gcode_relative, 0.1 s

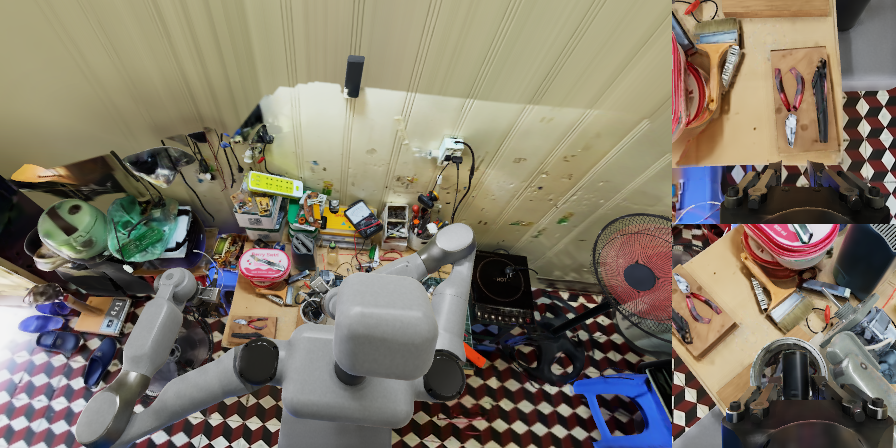R 229 116 179, 18 29 -94, 77 -63 -5, 28. L 187 448 153, -1 -17 -99, -100 3 0, 26. Camera -97 41 1416, 47 2 -88, 9 -100 2

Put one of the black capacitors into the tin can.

T1 G91 G1 X0.6 Y0.1 Z-1.9 A0.0 B0.0 C0.0 S0.0
T2 G91 G1 X0.0 Y0.0 Z0.0 A0.0 B0.0 C0.0 S27.2
